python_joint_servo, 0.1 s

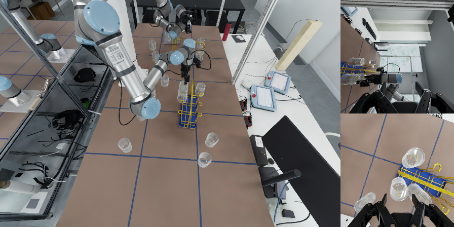R joints 46 -58 110 -107 120 36, 483 -237 204, 0 0 -100, 28 -96 0, 80. L joints -46 -126 -95 -185 -104 -122, 512 26 497, 30 -96 0, 0 0 100, 88. Camera 403 -1122 1004, -2 57 -82, 100 5 1
right.servo_j([0.809, -1.012, 1.914, -1.870, 2.102, 0.636])
right.gripper.move(0.080)
left.servo_j([-0.804, -2.203, -1.650, -3.226, -1.820, -2.129])
left.gripper.move(0.088)

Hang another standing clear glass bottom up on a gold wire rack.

right.servo_j([0.833, -0.988, 1.945, -1.935, 2.115, 0.614])
